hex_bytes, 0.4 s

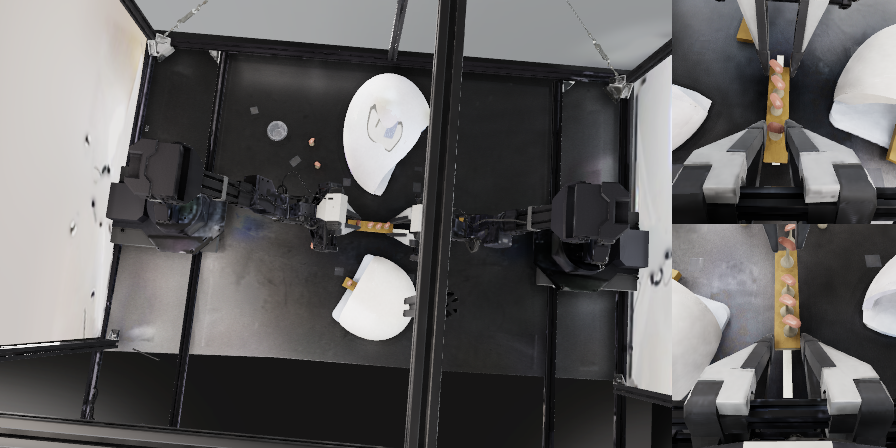R 116 1450 205, -80 60 9, 10 -1 100, 23. L 32 1417 214, 77 63 -6, -7 -1 -100, 14. Camera 1488, -1 99 15, 100 1 0

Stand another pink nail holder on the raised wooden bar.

800800800800800800FFF7F17FA875800800800FFF
